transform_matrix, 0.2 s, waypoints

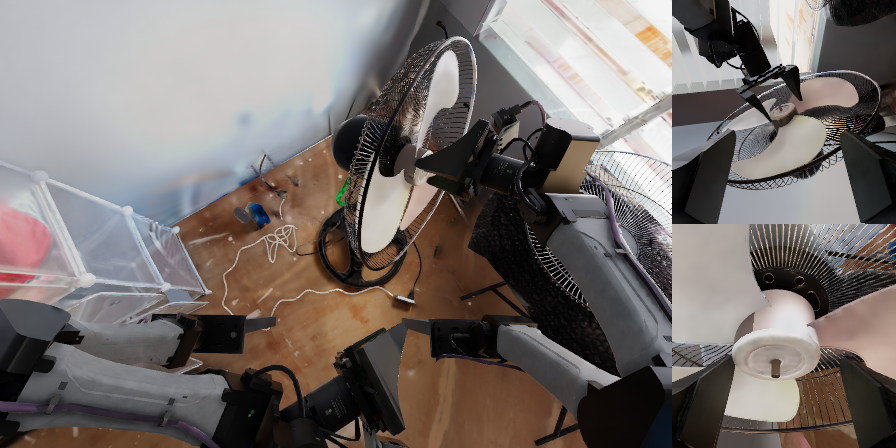R 307 -171 200, 52 77 -36, 4 -45 -89, 87. L 18 -82 241, 47 -86 -18, -12 14 -98, 87. Camera 57 -9 726, 27 2 -96, 2 -100 -2
right matrix: 0.851 0.041 0.524 0.307 -0.452 -0.450 0.770 -0.171 0.267 -0.892 -0.364 0.200; gripper: 0.087
left matrix: -0.874 -0.121 0.471 0.018 -0.485 0.142 -0.863 -0.082 0.038 -0.982 -0.183 0.241; gripper: 0.087

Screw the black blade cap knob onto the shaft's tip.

right matrix: 0.838 0.017 0.546 0.295 -0.458 -0.522 0.720 -0.216 0.297 -0.853 -0.429 0.207
left matrix: -0.874 -0.122 0.470 0.018 -0.484 0.143 -0.863 -0.083 0.038 -0.982 -0.184 0.241
